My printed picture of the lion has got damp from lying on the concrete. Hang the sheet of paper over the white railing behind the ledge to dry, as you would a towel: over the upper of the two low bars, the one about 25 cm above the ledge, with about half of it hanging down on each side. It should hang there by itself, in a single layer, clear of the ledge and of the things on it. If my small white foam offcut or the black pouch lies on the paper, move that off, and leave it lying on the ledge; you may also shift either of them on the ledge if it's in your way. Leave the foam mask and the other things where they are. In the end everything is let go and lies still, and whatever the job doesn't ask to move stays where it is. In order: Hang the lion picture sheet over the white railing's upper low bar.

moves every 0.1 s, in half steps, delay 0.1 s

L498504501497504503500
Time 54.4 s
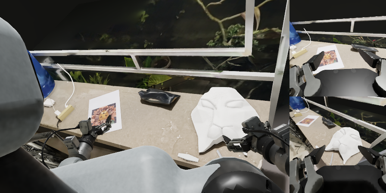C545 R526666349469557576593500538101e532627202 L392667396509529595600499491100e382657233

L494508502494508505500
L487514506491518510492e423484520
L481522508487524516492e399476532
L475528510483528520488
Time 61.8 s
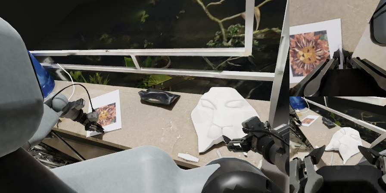C545 R526666349469557576593500538101e532627202 L373709404526596505510502401008e343610312

L502424524520500499492
L503400531524500498492
L505384537530502496492
L504374539531502497492
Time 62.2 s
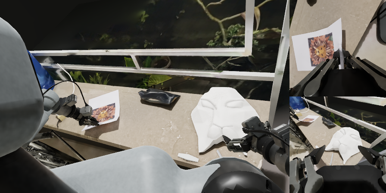C545 R526666349469557576593500538101e532627202 L372691409527594521511518402008e335606305

L505376535531500497492
L511374538531502497492
L511376535531504500492
L515374537531504500492
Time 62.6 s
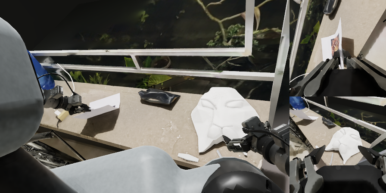C545 R526666349469557576593500538101e532627202 L372667416528587540511538408008e328600297

L515374537530504501492
L515374537528504500492
L517374536528504500492
L526380531527506501492
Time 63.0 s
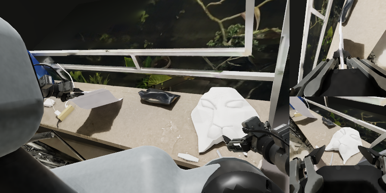C545 R526666349469557576593500538101e532627202 L375644422529578555508556417008e325596295

L537386529524508501492
L555396525520508499492e508500519
L569402520517510499492e514504530
L592412514513514497492
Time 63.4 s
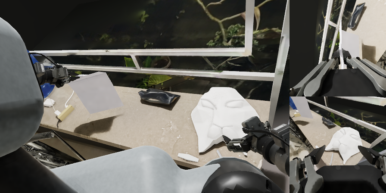C545 R526666349469557576593500538101e532627202 L384624427532570564504566425008e326594297

L597418513512514498492
L601420512510514499492
L601422509509514498492
L601420509509514498492
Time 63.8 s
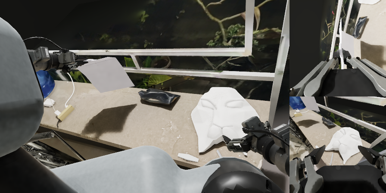C545 R526666349469557576593500538101e532627202 L407607429540565564497571430008e332592308

L600422508509514498492
L600422511510514499492
L597426510509514498492
L600426511509514498492
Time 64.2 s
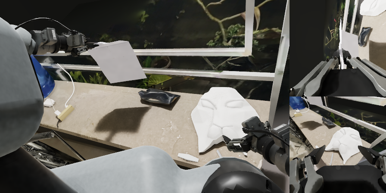C545 R526666349469557576593500538101e532627202 L425595430546561564491575434008e340589317

L599426509507514499492
L599426509507514499492e559476555
L594426510509512498492e561476551
L585432508507512496492
